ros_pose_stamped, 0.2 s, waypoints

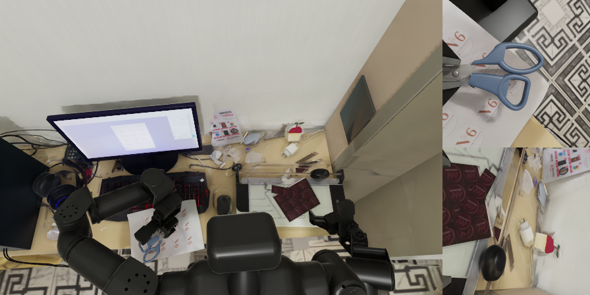R 251 -341 151, 78 19 -60, 25 -97 2, 107. L 203 273 80, -25 26 -93, 70 72 1, 20. Camera 28 35 1166, 44 -1 -90, -6 -100 -2
right_pose: {position: {x: 0.2513, y: -0.3412, z: 0.1513}, orientation: {x: -0.887, y: -0.116, z: -0.445, w: 0.049}}
right_gripper: {position: 0.1066}
left_pose: {position: {x: 0.2031, y: 0.2726, z: 0.0795}, orientation: {x: -0.370, y: -0.911, z: -0.073, w: 0.168}}
left_gripper: {position: 0.0195}

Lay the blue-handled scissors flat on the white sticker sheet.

left_pose: {position: {x: 0.1905, y: 0.2935, z: 0.0823}, orientation: {x: -0.397, y: -0.898, z: -0.078, w: 0.175}}
left_gripper: {position: 0.0060}
